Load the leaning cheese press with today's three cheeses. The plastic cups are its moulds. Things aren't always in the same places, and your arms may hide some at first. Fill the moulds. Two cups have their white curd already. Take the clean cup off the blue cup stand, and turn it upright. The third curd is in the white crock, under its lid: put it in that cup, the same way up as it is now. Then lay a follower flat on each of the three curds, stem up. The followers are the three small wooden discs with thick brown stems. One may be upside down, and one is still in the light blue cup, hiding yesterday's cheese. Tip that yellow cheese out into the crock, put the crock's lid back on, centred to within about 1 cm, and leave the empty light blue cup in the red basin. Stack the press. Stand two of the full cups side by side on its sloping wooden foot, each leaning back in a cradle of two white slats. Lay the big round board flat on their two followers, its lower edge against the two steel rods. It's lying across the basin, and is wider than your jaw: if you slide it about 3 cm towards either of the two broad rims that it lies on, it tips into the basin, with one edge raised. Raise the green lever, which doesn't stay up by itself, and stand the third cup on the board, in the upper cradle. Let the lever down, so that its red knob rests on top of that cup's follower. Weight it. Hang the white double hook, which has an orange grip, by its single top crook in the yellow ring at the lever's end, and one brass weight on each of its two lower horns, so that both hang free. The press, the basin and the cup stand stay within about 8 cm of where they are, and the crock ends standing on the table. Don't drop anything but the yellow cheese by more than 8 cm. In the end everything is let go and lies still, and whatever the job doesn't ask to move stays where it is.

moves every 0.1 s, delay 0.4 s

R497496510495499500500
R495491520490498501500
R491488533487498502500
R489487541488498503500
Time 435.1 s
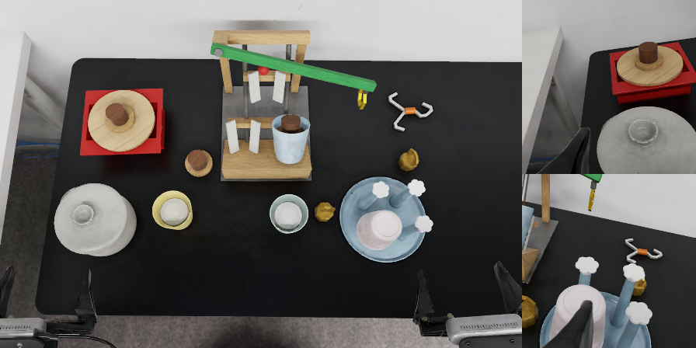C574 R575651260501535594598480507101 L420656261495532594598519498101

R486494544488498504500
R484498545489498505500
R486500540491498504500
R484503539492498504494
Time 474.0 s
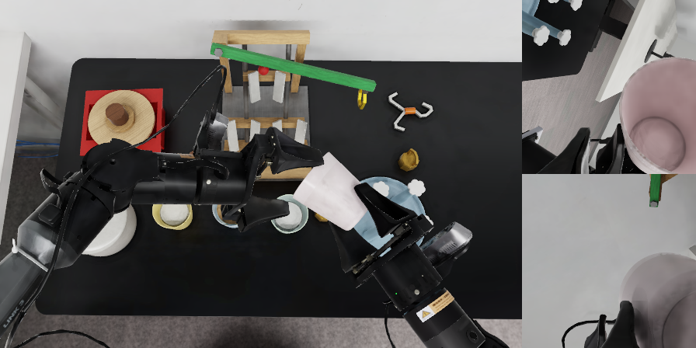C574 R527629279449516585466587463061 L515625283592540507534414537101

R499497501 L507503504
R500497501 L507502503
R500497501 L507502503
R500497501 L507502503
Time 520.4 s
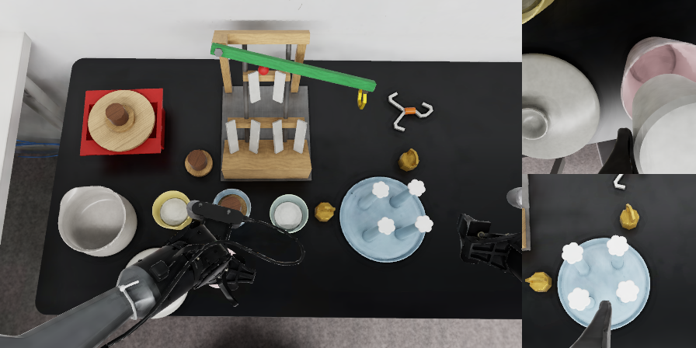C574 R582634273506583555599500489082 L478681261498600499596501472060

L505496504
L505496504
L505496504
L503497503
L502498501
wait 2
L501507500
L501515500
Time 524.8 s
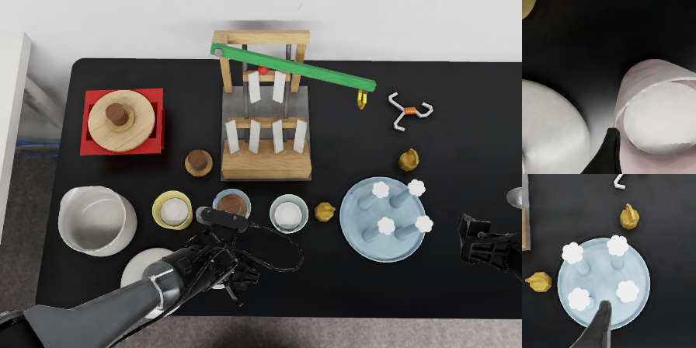C574 R582634273506583555599500489082 L480694262499600501596501471071

L502463508501495499500
L504464514502491499500
L506475524504485500494
L507484532505480500494
L507491538506477500491
L505498538506476501494
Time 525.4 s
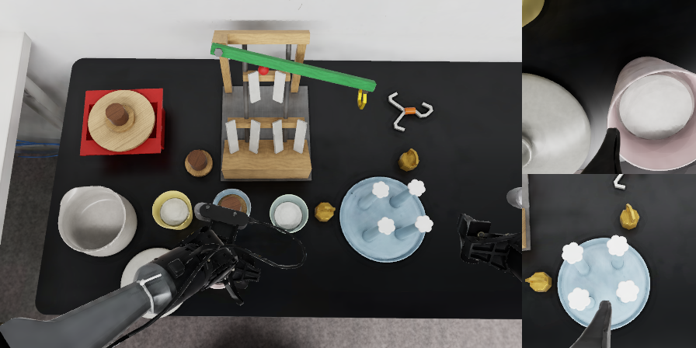C574 R582634273506583555599500489082 L481687263500600502596501473071

L502500527504483502500
L500499524503484502495
L500499522503485501495
L499498523503485501500
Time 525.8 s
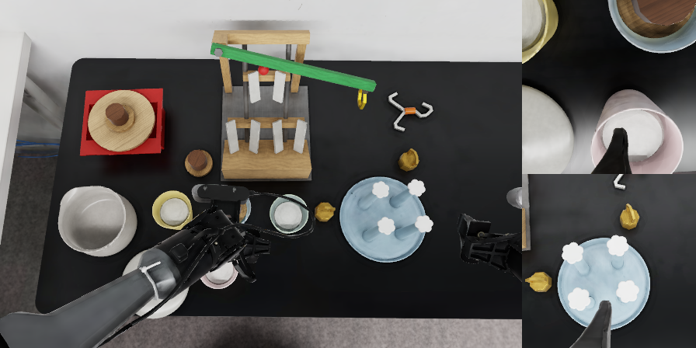C574 R582634273506583555599500489082 L484682271501600507599500489064

L498499517503489501500
L497499514502490501495
L497500513502491501495
L497500513502491501500
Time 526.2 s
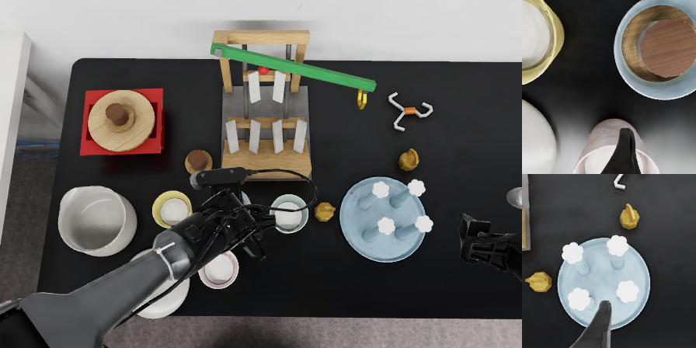C574 R582634273506583555599500489082 L486682280498599513600501510058

L496500513502492501500
L496500512501492501500
L496499512501492501500
L496499511501493501500
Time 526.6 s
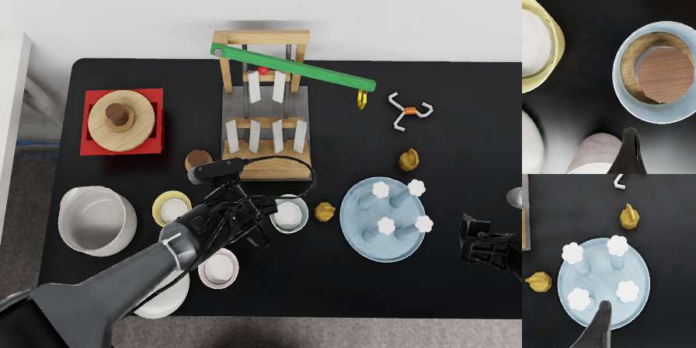C574 R582634273506583555599500489082 L487682283496599515598501519054

L496499508501495501500
L496499506500497501500
L496499504
L496499504
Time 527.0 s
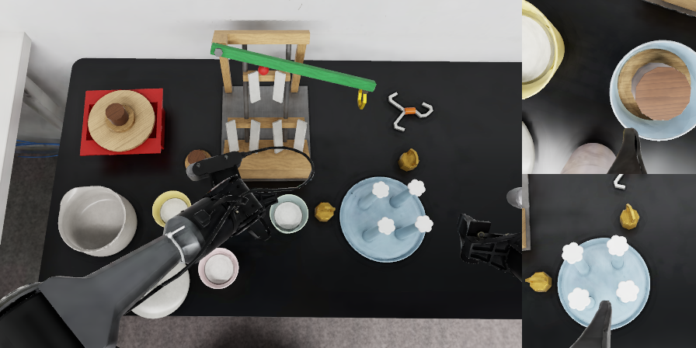C574 R582634273506583555599500489082 L487683287495598517597500526054

L496499503
L496499503
L496499503
L496499503
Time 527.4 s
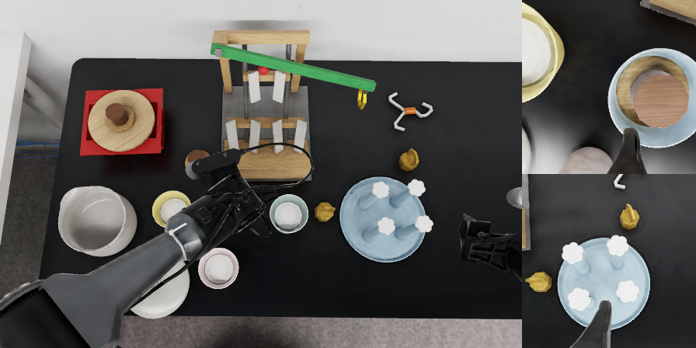C574 R582634273506583555599500489082 L487683288494598518596500529054

L496499503
L497499502
hold
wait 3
L499509502
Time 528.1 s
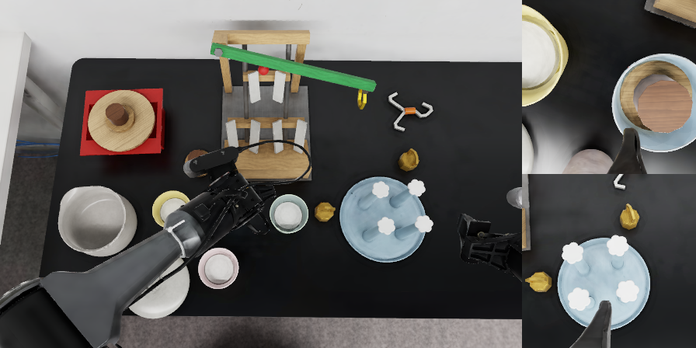C574 R582634273506583555599500489082 L486683289494598517595501530054

L499518503
L499517503
L499518503
L499517503
L499516503
